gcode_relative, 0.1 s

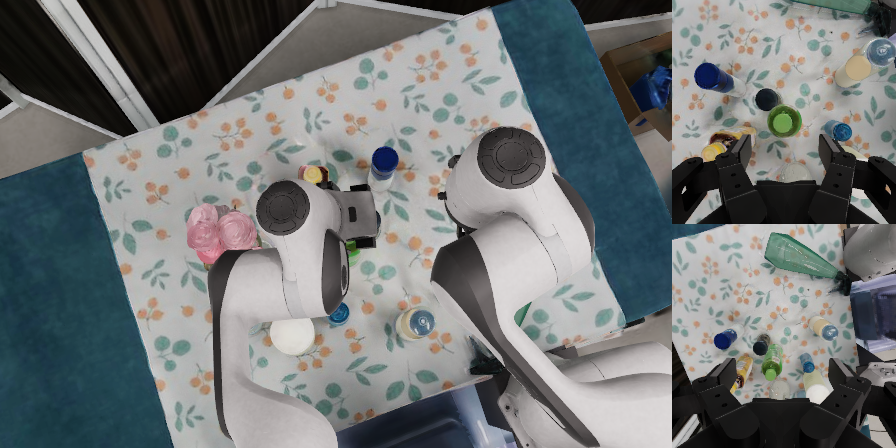R 306 -104 474, 0 0 -100, -98 19 0, 85. L 365 51 311, 1 -25 -97, -98 21 -6, 62. Camera 156 137 1591, 17 -6 -98, -30 -95 1

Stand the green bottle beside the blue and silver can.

T2 G91 G1 X0.4 Y-0.6 Z-4.4 A0.1 B0.1 C0.1 S61.6
